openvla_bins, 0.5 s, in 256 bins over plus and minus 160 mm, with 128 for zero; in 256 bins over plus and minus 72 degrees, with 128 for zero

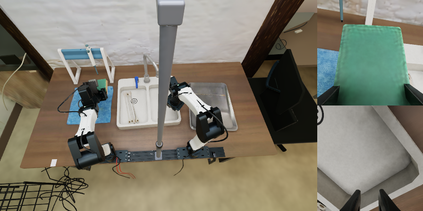R 84 13 982, -12 39 91, 79 60 -16, 21. L -359 -95 956, 0 -52 85, 98 -17 -10, 57. Camera 999, 1 -48 -88

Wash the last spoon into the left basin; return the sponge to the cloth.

219 86 156 123 148 163 75 211 126 125 128 135 141 43
